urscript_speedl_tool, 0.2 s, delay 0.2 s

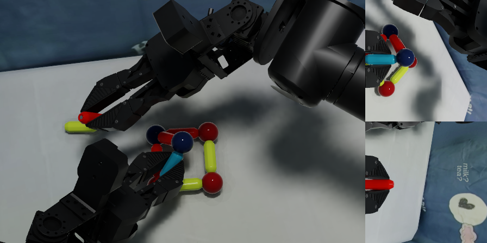R -126 653 301, -82 47 -33, -39 -4 92, 18. L -19 714 246, 50 61 61, 78 -1 -63, 18. Camera 761, 0 91 41, 100 0 0

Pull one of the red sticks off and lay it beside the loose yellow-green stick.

speedl(in_tool([-0.026, 0.028, 0.139, -0.13, -0.14, 0.11]), a=5) # right
rq_move(255) # right
speedl(in_tool([0.000, 0.000, 0.000, 0.00, 0.00, 0.00]), a=5) # left
rq_move(255) # left
